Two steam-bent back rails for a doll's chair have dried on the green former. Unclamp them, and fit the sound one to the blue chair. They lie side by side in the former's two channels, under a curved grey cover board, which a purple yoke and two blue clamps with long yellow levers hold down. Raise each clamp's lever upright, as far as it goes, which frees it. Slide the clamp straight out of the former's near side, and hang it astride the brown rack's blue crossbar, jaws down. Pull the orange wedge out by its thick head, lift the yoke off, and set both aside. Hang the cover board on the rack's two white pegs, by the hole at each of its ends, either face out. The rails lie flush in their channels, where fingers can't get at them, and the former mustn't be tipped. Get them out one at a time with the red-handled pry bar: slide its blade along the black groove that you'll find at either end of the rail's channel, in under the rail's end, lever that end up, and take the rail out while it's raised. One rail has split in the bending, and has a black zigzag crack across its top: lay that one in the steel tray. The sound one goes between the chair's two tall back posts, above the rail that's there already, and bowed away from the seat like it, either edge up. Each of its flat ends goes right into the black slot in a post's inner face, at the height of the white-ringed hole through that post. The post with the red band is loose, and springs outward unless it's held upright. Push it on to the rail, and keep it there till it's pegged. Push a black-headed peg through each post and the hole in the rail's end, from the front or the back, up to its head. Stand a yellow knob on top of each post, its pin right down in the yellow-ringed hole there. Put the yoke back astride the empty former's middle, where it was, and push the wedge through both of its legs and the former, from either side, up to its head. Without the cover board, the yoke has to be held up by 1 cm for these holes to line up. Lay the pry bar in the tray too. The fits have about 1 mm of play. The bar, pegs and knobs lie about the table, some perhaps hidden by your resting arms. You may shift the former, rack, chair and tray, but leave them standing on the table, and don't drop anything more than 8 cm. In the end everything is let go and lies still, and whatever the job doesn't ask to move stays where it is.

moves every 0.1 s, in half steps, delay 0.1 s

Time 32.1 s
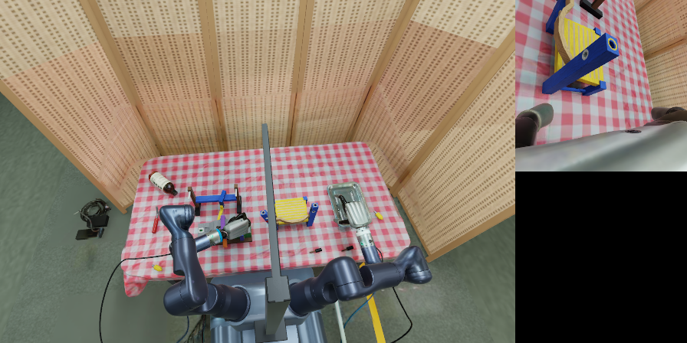C556 R577774383432555549499433574096e614722304 L469786378499564577600500502034e429708345

hold
hold
L501508472
L502518444
L502520444
L501532454
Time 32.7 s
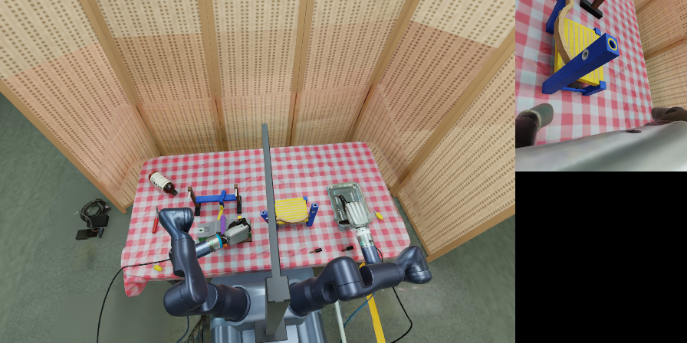C556 R577774383432555549499433574096e614722304 L469788371499563577600500501034e427712343

L500544458
L500548456
L500538464
L500522478
L500518484
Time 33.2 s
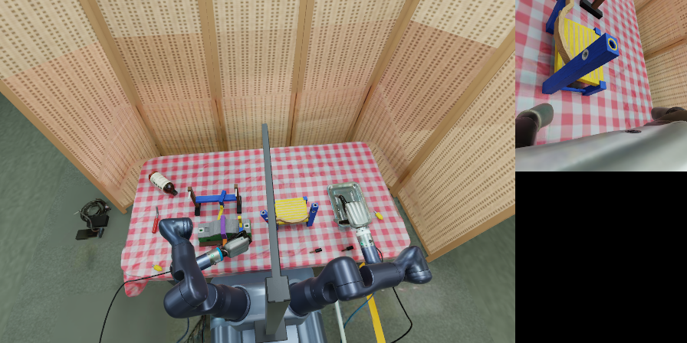C556 R577774383432555549499433574096e614722304 L469797362499564577600499502034e425723340

L500518484
L500520482
L500516484
L499514488
L499512490
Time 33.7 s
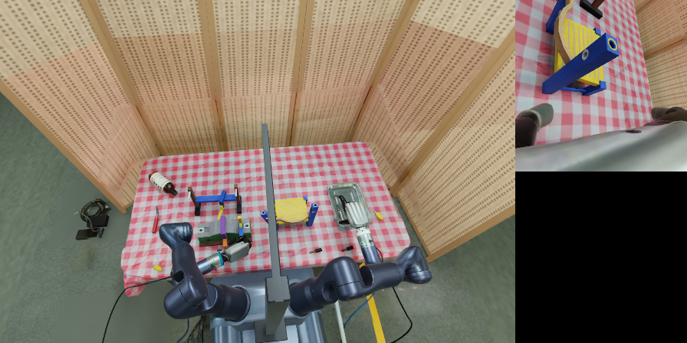C556 R577774383432555549499433574096e614722304 L469801358499564577600499502034e424728337

L499510490
L499510490
L501512490
L501508494
L498504496
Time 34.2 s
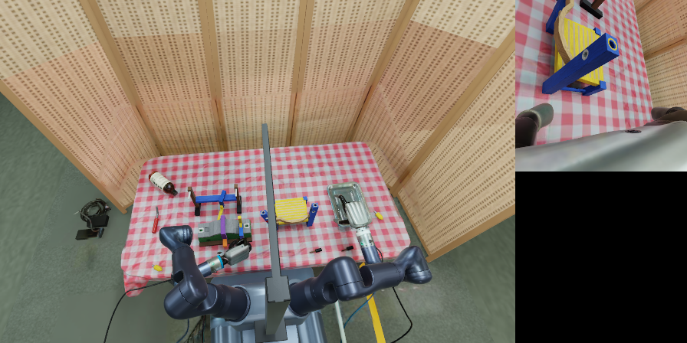C556 R577774383432555549499433574096e614722304 L470803356499564577600499502034e423730336

hold
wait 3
L501470512504498500500
L502438524508496501500
L503414551516492498500
L502410564520490498500
